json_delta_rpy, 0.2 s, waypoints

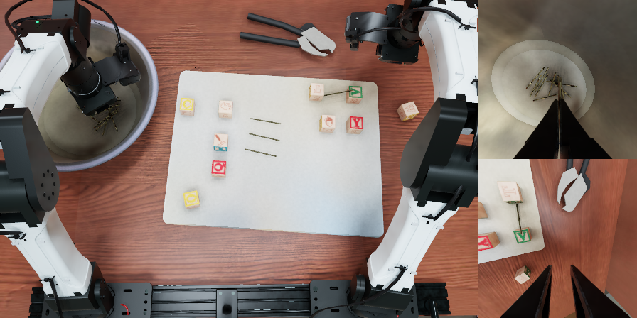R 488 -317 135, 31 -4 -95, 94 -12 32, 26. L 390 268 78, 4 1 -100, -83 -55 -4, 3. Camera 16 -7 856, 31 -1 -95, -1 -100 1

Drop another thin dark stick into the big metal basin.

{"right": {"position": {"x": 0.3, "y": 0.0, "z": 0.3}, "rotation": {"roll": 0.0, "pitch": -0.1, "yaw": -0.1}, "grip": 0.27}, "left": {"position": {"x": -1.3, "y": 9.5, "z": -5.2}, "rotation": {"roll": 0.3, "pitch": 0.6, "yaw": 2.4}, "grip": 0.00}}
